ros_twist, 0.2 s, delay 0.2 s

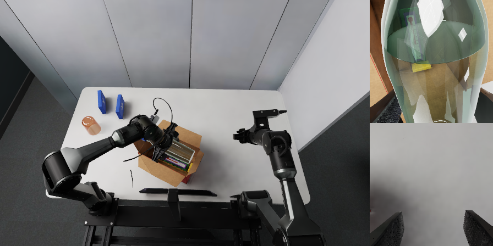R 228 -291 263, 55 3 -83, 7 -100 1, 59. L 191 19 200, 11 -32 -94, 86 -44 25, 66. Camera -158 -40 978, 51 1 -86, 2 -100 0

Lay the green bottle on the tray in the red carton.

right_twist: {linear: {x: 0.000, y: 0.000, z: 0.000}, angular: {x: 0.00, y: 0.00, z: 0.00}}
right_gripper: {position: 0.060}
left_twist: {linear: {x: -0.003, y: 0.000, z: -0.026}, angular: {x: -0.01, y: 0.02, z: 0.03}}
left_gripper: {position: 0.025}
